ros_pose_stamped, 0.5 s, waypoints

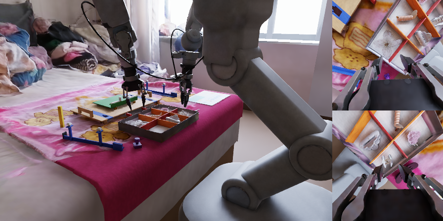R 234 -45 76, 3 9 -100, 79 -61 -4, 45. L 300 202 107, -7 -13 -99, -67 -72 14, 49. Camera -461 948 466, 59 -73 -33, -78 -63 0
right_pose: {position: {x: 0.2342, y: -0.0450, z: 0.0759}, orientation: {x: -0.896, y: -0.441, z: -0.032, w: 0.035}}
right_gripper: {position: 0.0455}
left_pose: {position: {x: 0.3003, y: 0.2023, z: 0.1067}, orientation: {x: 0.929, y: -0.364, z: -0.010, w: 0.071}}
left_gripper: {position: 0.0489}

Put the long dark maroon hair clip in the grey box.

right_pose: {position: {x: 0.2431, y: -0.1064, z: 0.0731}, orientation: {x: -0.977, y: -0.160, z: -0.102, w: 0.092}}
right_gripper: {position: 0.0462}
left_pose: {position: {x: 0.3007, y: 0.2019, z: 0.1067}, orientation: {x: 0.929, y: -0.363, z: -0.010, w: 0.070}}
left_gripper: {position: 0.0497}
